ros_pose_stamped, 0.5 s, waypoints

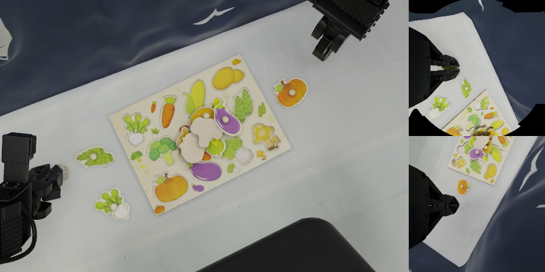R 427 -325 74, 0 0 -100, 50 -87 0, 0. L 404 245 23, 42 -21 -88, -46 -89 -1, 12. Camera 141 32 1088, 20 -8 -98, -36 -93 0
right_pose: {position: {x: 0.4266, y: -0.3254, z: 0.0740}, orientation: {x: 0.966, y: 0.257, z: 0.001, w: 0.002}}
right_gripper: {position: 0.0000}
left_pose: {position: {x: 0.4035, y: 0.2447, z: 0.0226}, orientation: {x: 0.942, y: -0.230, z: 0.238, w: 0.054}}
left_gripper: {position: 0.0121}

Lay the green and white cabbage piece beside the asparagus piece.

right_pose: {position: {x: 0.4222, y: -0.3124, z: 0.0739}, orientation: {x: 0.966, y: 0.257, z: -0.001, w: -0.005}}
right_gripper: {position: 0.0260}
left_pose: {position: {x: 0.4023, y: 0.2445, z: 0.0213}, orientation: {x: 0.942, y: -0.229, z: 0.237, w: 0.055}}
left_gripper: {position: 0.0257}
